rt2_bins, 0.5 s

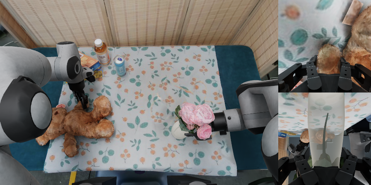R 299 -201 137, -3 94 -35, -100 -3 0, 67. L 443 304 39, -52 1 -85, -63 -68 38, 42. Camera 142 -10 880, 40 1 -92, -1 -100 -2

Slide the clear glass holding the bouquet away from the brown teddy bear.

0 129 127 127 129 128 128 0 128 128 128 128 128 128 58
